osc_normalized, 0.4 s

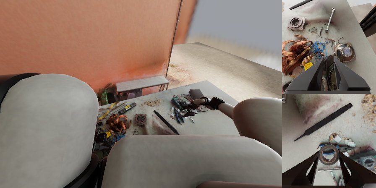R 431 -286 90, -6 42 -90, 99 11 -2, 56. L 197 261 113, 5 -64 -76, -100 -7 0, 27. Base. Camera 63 60 692, 70 0 -72, 0 -100 1

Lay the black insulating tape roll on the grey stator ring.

[-0.067, 0.575, -0.030, 0.002, 0.024, -0.088, -0.11, 0.000, 0.000, 0.000, 0.000, 0.000, 0.000, 0.38, 0.000, 0.000, 0.000]
